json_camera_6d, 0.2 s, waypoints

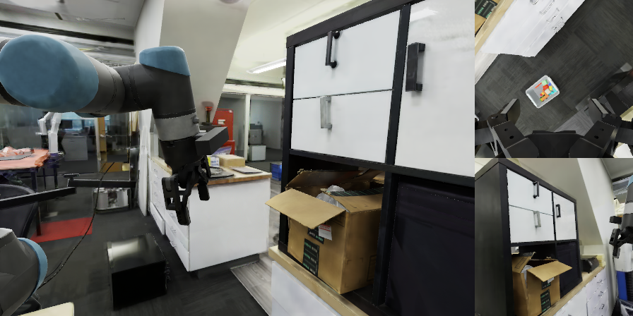R -86 103 515, 13 94 33, -29 35 -89, 85. Camera 483, 2 -99 -14
{"arm": {"position": [-0.086, 0.103, 0.515], "rotation": [0.948, -0.019, -0.317, -0.291, 0.352, -0.890], "gripper": 0.085}}

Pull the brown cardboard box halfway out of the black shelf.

{"arm": {"position": [-0.070, 0.109, 0.531], "rotation": [0.936, -0.029, -0.351, -0.308, 0.416, -0.856], "gripper": 0.085}}
